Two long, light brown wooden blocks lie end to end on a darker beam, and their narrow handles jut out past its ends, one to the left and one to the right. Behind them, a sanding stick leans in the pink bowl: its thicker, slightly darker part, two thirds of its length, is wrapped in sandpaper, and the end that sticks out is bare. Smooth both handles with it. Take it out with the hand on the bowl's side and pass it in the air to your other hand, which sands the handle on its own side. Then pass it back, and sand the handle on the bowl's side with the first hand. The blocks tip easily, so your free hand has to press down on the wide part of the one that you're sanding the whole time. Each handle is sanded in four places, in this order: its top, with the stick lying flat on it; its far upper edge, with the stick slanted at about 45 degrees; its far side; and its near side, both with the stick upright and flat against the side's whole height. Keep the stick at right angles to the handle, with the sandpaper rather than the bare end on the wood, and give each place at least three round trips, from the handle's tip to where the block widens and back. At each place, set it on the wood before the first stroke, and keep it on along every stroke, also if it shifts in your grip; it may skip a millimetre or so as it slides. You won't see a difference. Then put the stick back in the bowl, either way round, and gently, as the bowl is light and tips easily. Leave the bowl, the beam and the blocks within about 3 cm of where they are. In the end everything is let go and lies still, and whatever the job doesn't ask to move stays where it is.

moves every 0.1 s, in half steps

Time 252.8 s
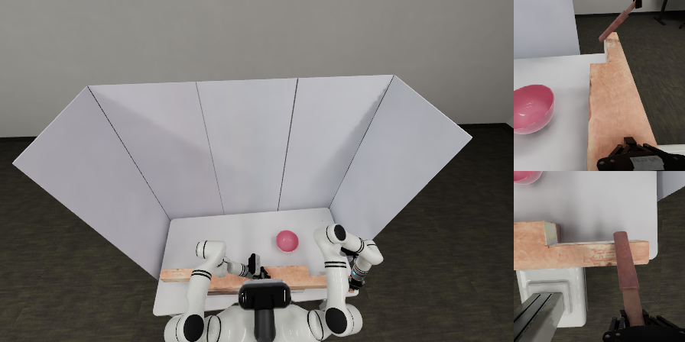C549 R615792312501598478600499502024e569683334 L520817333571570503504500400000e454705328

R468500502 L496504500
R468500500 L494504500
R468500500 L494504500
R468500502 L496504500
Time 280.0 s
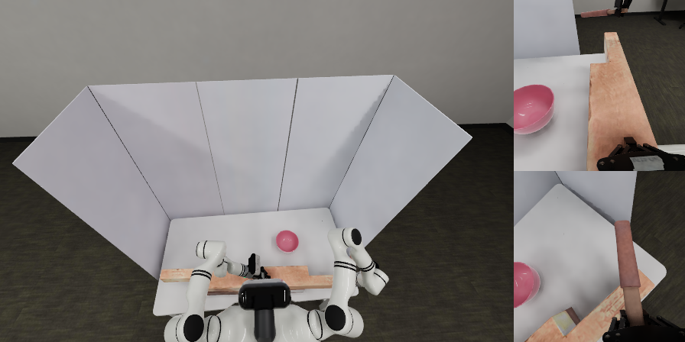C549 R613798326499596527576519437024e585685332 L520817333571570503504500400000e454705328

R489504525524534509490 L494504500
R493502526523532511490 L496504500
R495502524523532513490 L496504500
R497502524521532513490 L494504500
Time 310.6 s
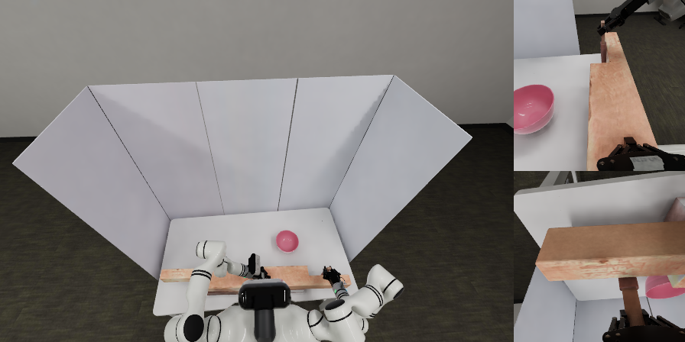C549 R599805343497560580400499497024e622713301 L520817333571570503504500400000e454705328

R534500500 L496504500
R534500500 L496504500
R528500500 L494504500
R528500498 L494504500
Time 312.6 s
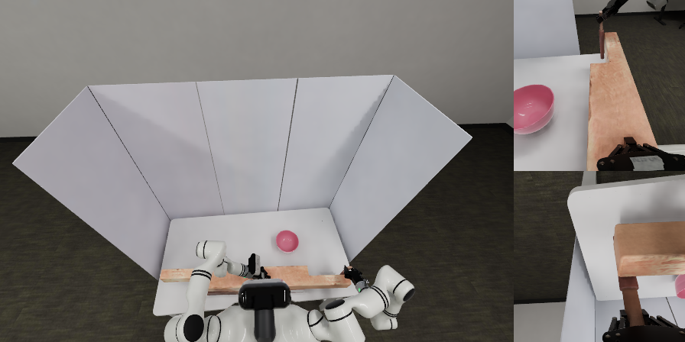C549 R626805344497562579400500497024e625704298 L520817333571570503504500400000e454705328

R484500501 L496504500
R486500501 L496504500
R486500499 L494504500
R478500499 L494504500
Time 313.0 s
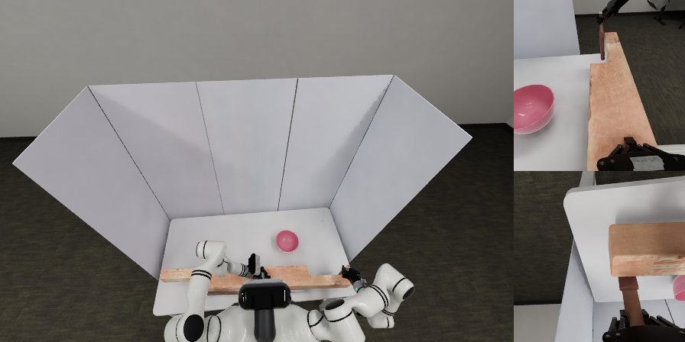C549 R623805344498563578400500497024e625703299 L520817333571570503504500400000e454705328

R470500498498500502490 L496504500
R472502498 L496504500
R474500499 L494504500
R472500498 L494504500
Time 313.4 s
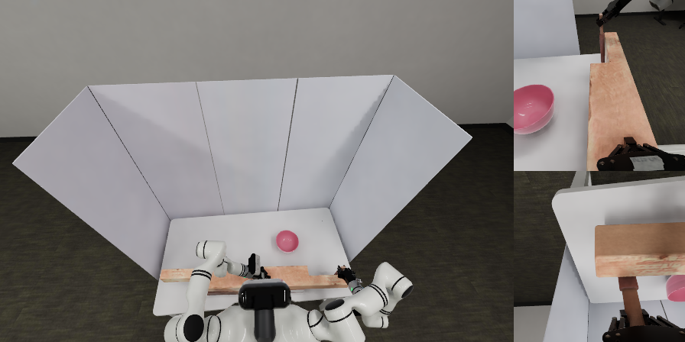C549 R617805344497563577400500496024e624704300 L520817333571570503504500400000e454705328

R470500498 L496504500
R476502499 L496504500
R478502499498502500490 L494504500
R474500499 L494504500
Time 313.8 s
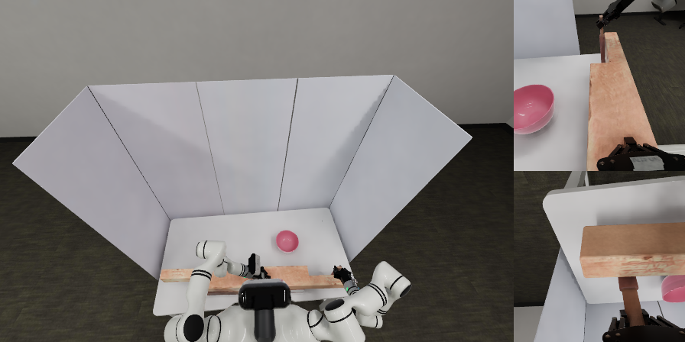C549 R611805344498564577400500497024e624705301 L520817333571570503504500400000e454705328

R470500498 L496504500
R470502498 L496504500
R470502498 L494504500
R470500498e500506498 L494504500
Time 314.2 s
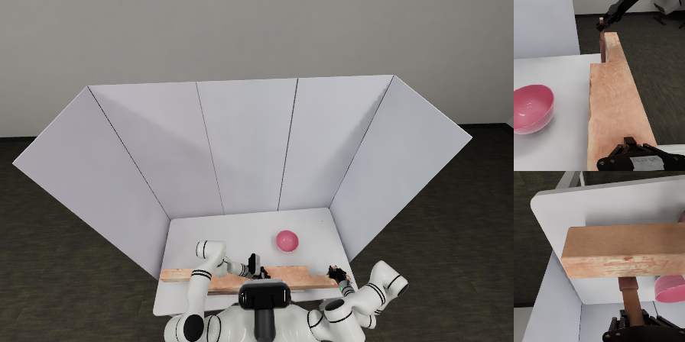C549 R605804344498564577400500497024e623707302 L520817333571570503504500400000e454705328

R472500498e500504498 L496504500
R480504493 L496504500
R478504493 L494504500
R474502497498500500490 L494504500
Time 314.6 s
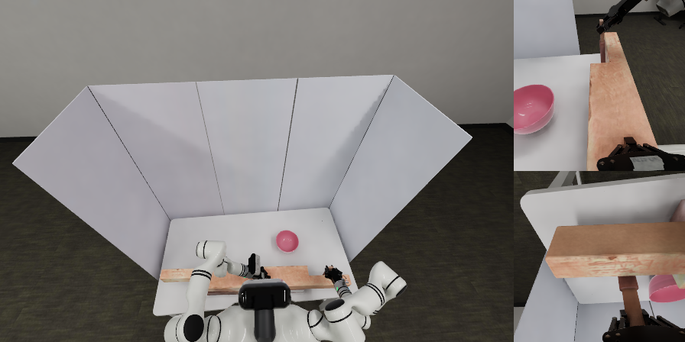C549 R600805343498564577400500497024e622709302 L520817333571570503504500400000e454705328

R472502496 L496504500
R470500498 L496504500
R470500496 L494504500
R470502496 L494504500
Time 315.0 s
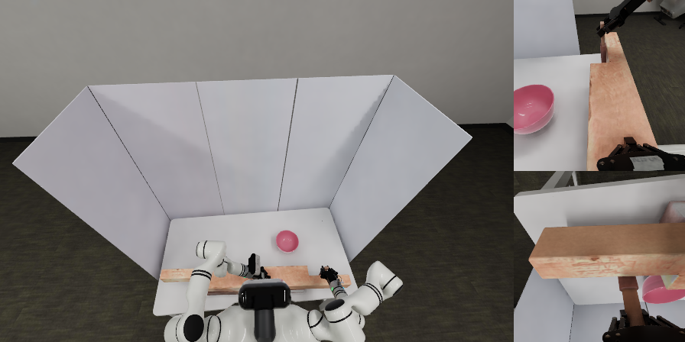C549 R594804343498564577400501497024e621711303 L520817333571570503504500400000e454705328

R470502498 L496504500
R476502499 L496504500
R476502497 L494504500
R474500497 L494504500
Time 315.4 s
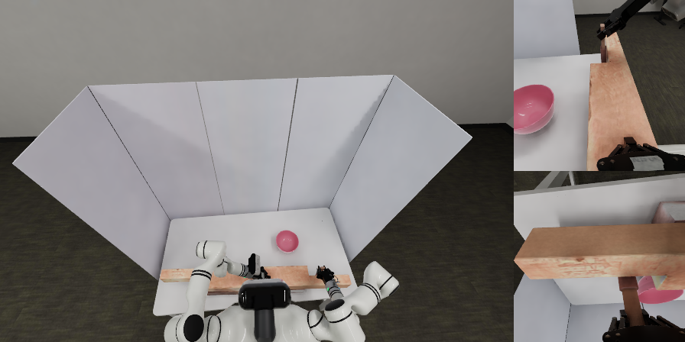C549 R589804343498564577400501497024e620715304 L520817333571570503504500400000e454705328

R468502496498500502490 L496504500
R470502498 L496504500
R468502498 L494504500
R468502496 L494504500
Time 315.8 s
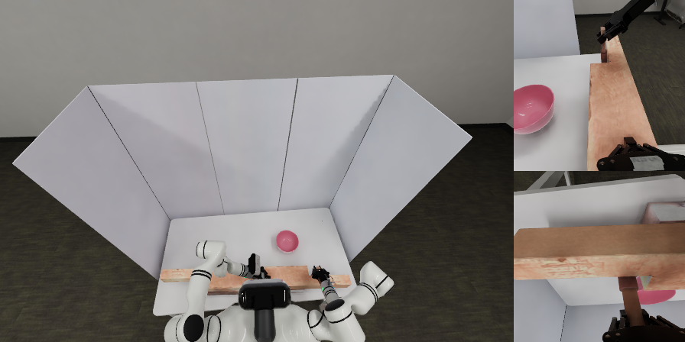C549 R583805343498565576400500497024e618718305 L520817333571570503504500400000e455705328

R468502496 L496504500
R476502497 L496504500
R500500498 L494504500
R520500497498500500490 L494504500
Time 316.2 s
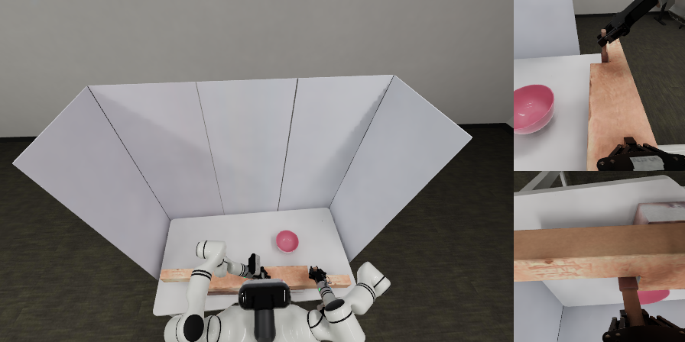C549 R580804342497565576400499497024e616721305 L520817333571570503504500400000e455705328

R520502497 L496504500
R524502499 L496504500
R528502500 L494504500
R536500500 L494504500
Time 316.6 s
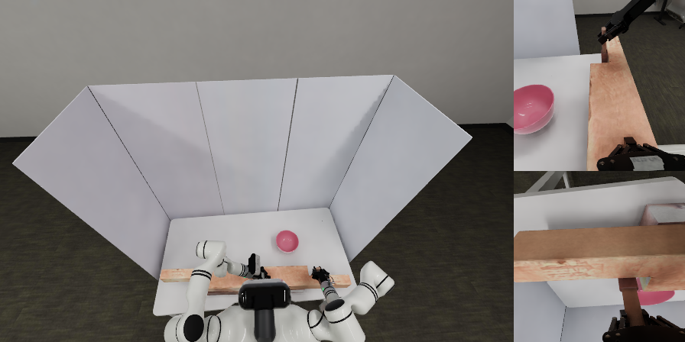C549 R585805342497565576400499497024e618717305 L520817333571570503504500400000e455705328

R534500500 L496504500
R534500500498500498490 L496504500
R534500500 L494504500
R536500500 L494504500
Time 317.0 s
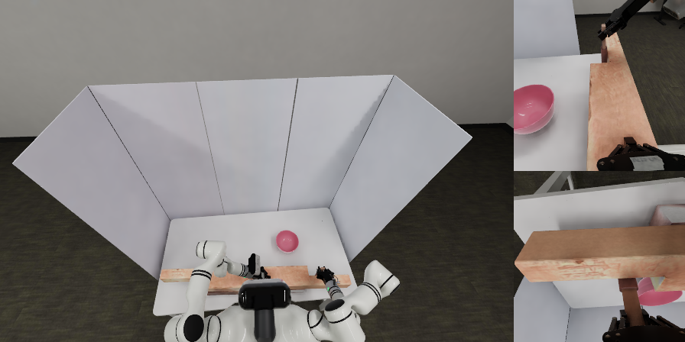C549 R590805342497566575400499497024e620713304 L520817333571570503504500400000e455705328

R530500502 L496504500
R528500502 L496504500
R530500500 L494504500
R534500498 L494504500
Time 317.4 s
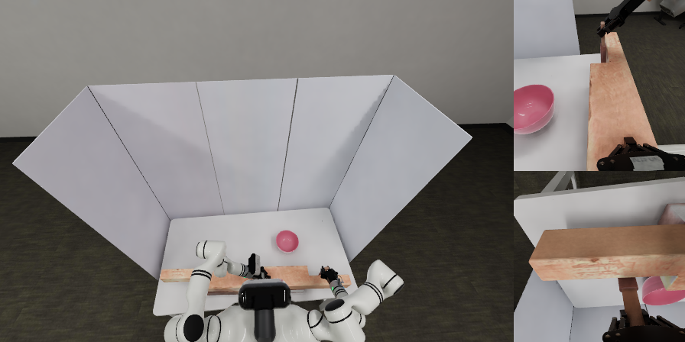C549 R596805343497566575400499497024e621709303 L520817333571570503504500400000e455705328

R536500498 L496504500
R536500500 L496504500
R534500500498500498490 L494504500
R534500498 L494504500
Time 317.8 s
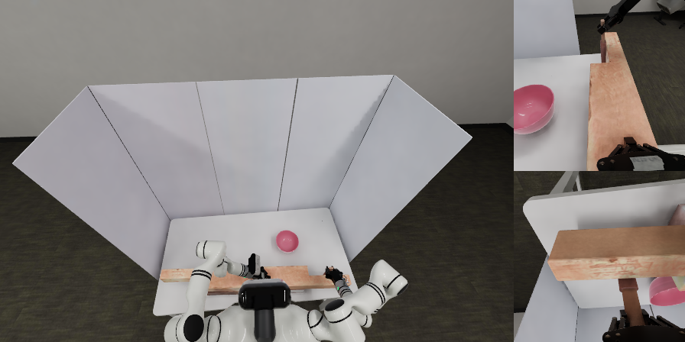C549 R602805343497566575400499497024e623706302 L520817333571570503504500400000e455705328

R528498500 L496504500
R528498500 L496504500
R530500500 L494504500
R534502498 L494504500
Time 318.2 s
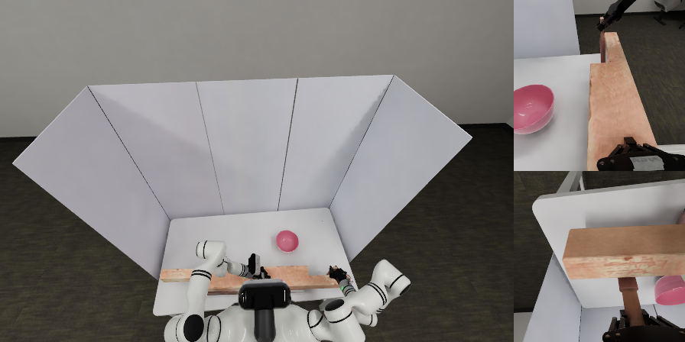C549 R607805343497566575400500497024e623703302 L520817333571570503504500400000e455705328

R534500498 L496504500
R534500498498500500490 L496504500
R536500498 L494504500
R534500498 L494504500
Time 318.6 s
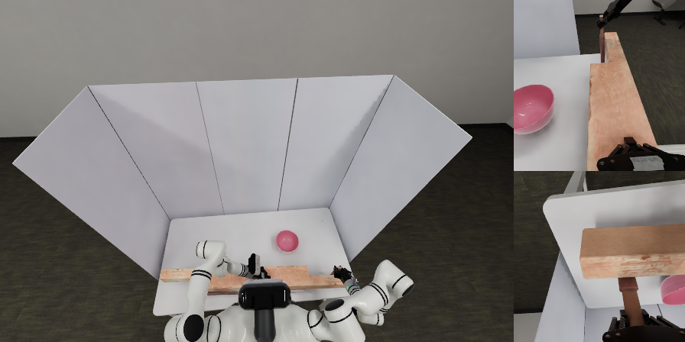C549 R613805343497567575400499497024e624701301 L520817333571570503504500400000e455705328

R528500498 L496504500
R526500497 L496504500
R524500497 L494504500
R524502497498500498490 L494504500
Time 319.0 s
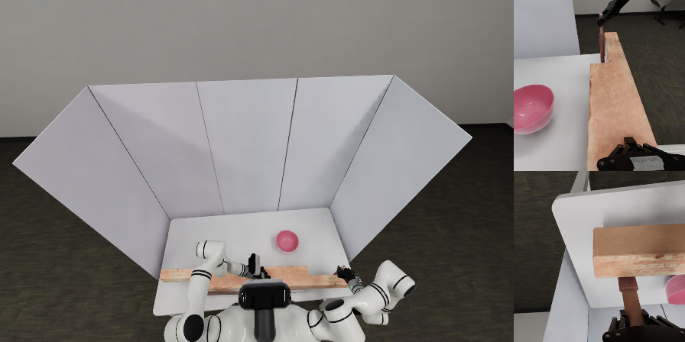C549 R617805343497567574400499497024e625700300 L520817333571570503504500400000e455705328

R522502497 L496504500
R520500497 L496504500
R518500497 L494504500
R518502495 L494504500
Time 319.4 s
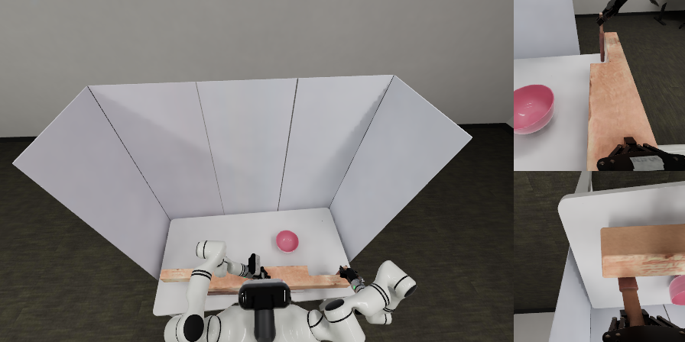C549 R620805344497567574400499497024e625699300 L520817333571570503504500400000e455705328

R516500497 L496504500
R516500497 L496504500
R514500497 L494504500
R514502495 L494504500
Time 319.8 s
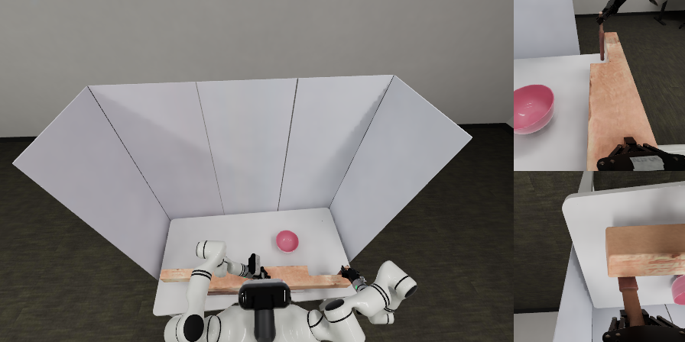C549 R622805344497567574400499497024e625699299 L520817333571570503504500400000e455705328

R512502495 L496504500
R512502497 L496504500
R510500497 L494504500
R512500497 L494504500
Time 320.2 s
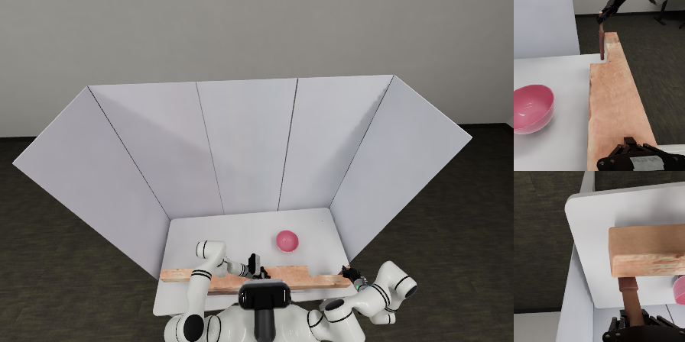C549 R624805344497567574400499497024e625699299 L520817333571570503504500400000e455705328

R512502497 L496504500
R512502495 L496504500
R510502495 L494504500
R510502495496500498490 L496504500
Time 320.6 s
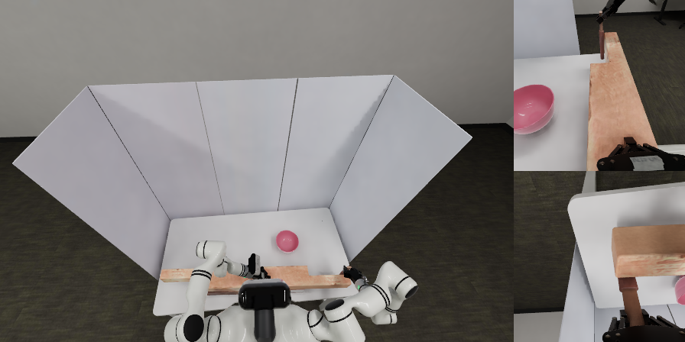C549 R625805344497567574400500497024e625699299 L520817333571570503504500400000e455705328

R510500497 L496504500
R510500497 L494504500
R510500497 L494504500
R508500496 L496504500
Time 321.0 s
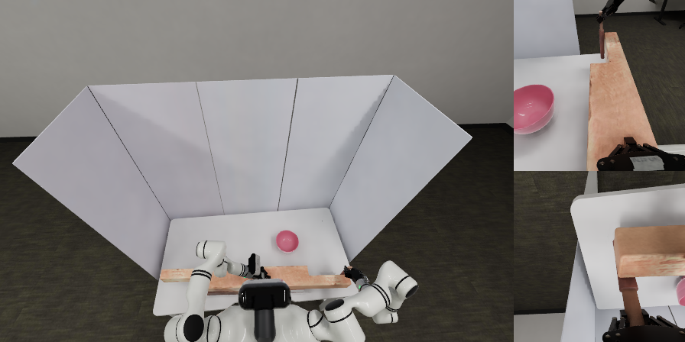C549 R626805344498568573400500497024e625698299 L520817333571570503504500400000e455705328

R506500496 L496504500
R504502496 L494504500
R504502496 L494504500
R504500496 L496504500
L496504500
L494504500
L494504500
L496504500
L496504500
L494504500
L494504500
L496504500
R504500508 L496504500
R507498516 L494504500
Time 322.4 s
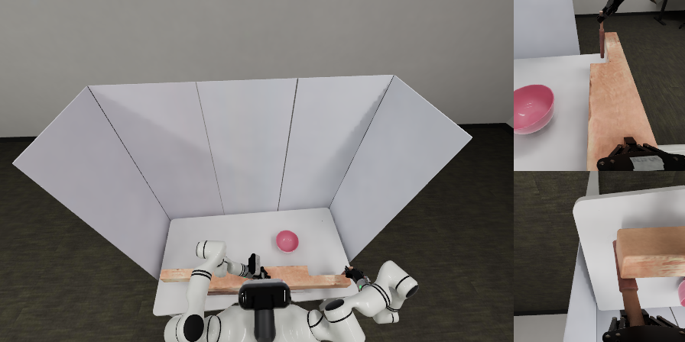C549 R628805343498569573400500497024e625698299 L520817333571570503504500400000e455705328

R515494517 L494504500
R521488515 L496504500
R526488509 L496504500
R518492509 L494504500
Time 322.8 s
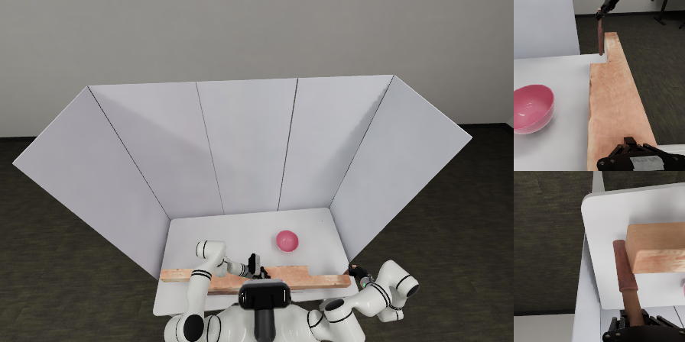C549 R632804345498569573400500497024e625696299 L520817333571570503504500400000e455705328

R514494499 L494504500
R515494491 L496504500
R521494485 L496504500
R515494491 L494504500
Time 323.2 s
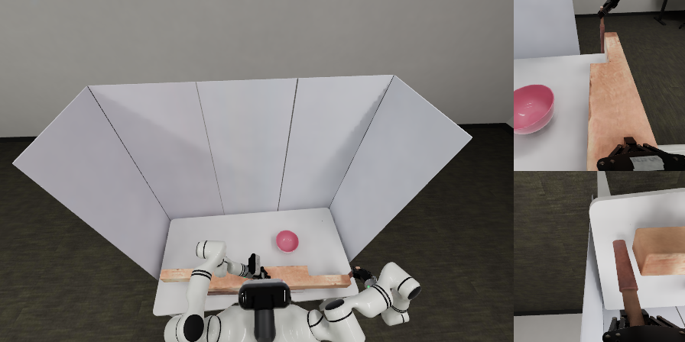C549 R637803342498569573400501497024e626697297 L520817333571570503504500400000e455705328

R505496486504500500490 L494504500
R499496482506500502490 L496504500
R497500476506500502490 L496504500
R495498476 L494504500
